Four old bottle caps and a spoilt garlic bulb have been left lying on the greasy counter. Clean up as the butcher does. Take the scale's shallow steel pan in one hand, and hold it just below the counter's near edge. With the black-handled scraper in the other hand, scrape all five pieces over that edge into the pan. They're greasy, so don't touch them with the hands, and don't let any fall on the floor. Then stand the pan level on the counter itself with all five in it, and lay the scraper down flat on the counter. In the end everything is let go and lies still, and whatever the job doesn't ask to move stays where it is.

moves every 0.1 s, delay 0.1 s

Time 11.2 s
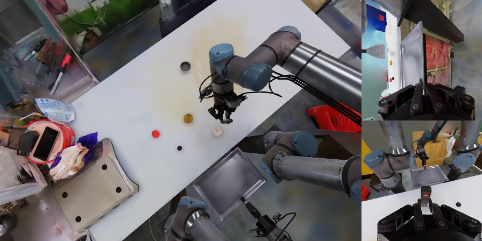C581 R549674276523580445408499460026 L585730177450560562537580453007

R499499498 L500504504
L499502502
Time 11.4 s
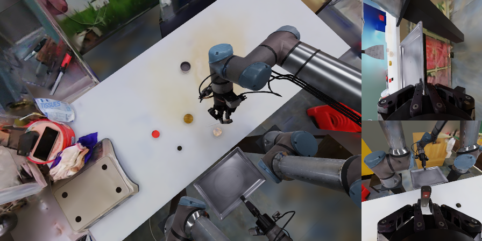C581 R549674276524580445409499460026 L585731177450560562537580453007

L499501502
hold
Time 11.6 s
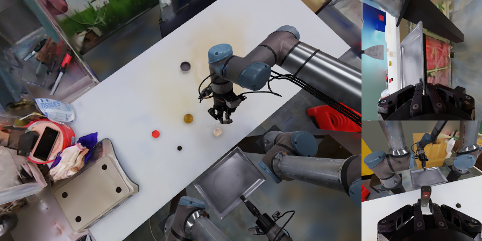C581 R549674276524580444409499459026 L585731178449560562537580453007

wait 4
R500511501 L499499500
R500521501 L498499501
R500535501 L498499502
